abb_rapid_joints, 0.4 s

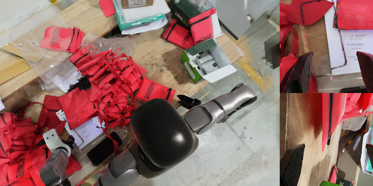R joints 3 -85 88 -19 -31 26 -72, 111 -205 51, 85 43 -30, 26 15 96, 69. L joints 30 78 47 -17 -90 70 5, 210 323 110, 50 0 -87, 1 -100 0, 50. Camera 24 53 876, 25 -13 -96, -52 -86 -2
T_ROB_R: MoveAbsJ [3.3,-85.3,88.3,-19.3,-30.9,25.5,-72.5], vmax, fine, tool0;
T_ROB_R: g_MoveTo 69.3;
T_ROB_L: MoveAbsJ [29.7,78.1,47.1,-17.4,-90.5,70.0,5.4], vmax, fine, tool0;
T_ROB_L: g_MoveTo 50.2;

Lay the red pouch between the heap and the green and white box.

T_ROB_R: MoveAbsJ [2.1,-83.8,89.6,-16.9,-37.1,24.4,-71.5], vmax, fine, tool0;
T_ROB_R: g_MoveTo 70.2;
T_ROB_L: g_MoveTo 50.4;
